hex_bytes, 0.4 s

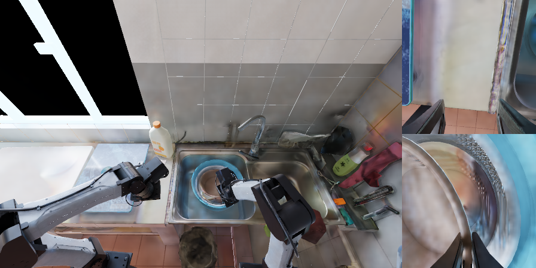R 120 840 360, -4 94 33, 41 32 -85, 9. L -203 671 295, -4 96 27, 99 1 11, 50. Camera 964, 0 73 68, 100 0 0

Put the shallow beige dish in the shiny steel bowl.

8017FD82E7D47E0809FFF8008008008008008007CF
